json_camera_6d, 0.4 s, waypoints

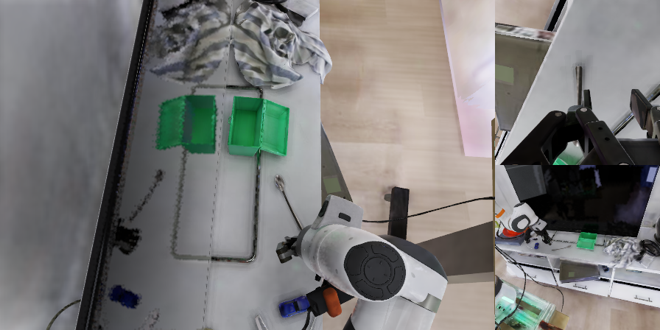R 110 157 751, -13 9 99, -91 38 -16, 43. Camera 828, 1 -35 -94
{"arm": {"position": [0.110, 0.157, 0.751], "rotation": [0.389, 0.921, -0.033, -0.912, 0.379, -0.157], "gripper": 0.043}}

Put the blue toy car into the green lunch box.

{"arm": {"position": [0.110, 0.214, 0.730], "rotation": [0.333, 0.927, -0.173, -0.941, 0.315, -0.125], "gripper": 0.064}}
